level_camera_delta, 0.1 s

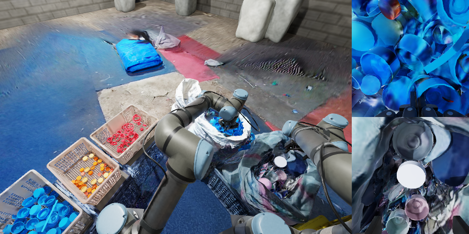R 701 805 432, 0 100 0, 88 0 -48, 87. L 347 827 632, 0 100 0, 95 0 -33, 4. Camera 1606, 1 74 67, 100 -1 0

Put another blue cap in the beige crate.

R500500500500500500501 L499492500500500500496
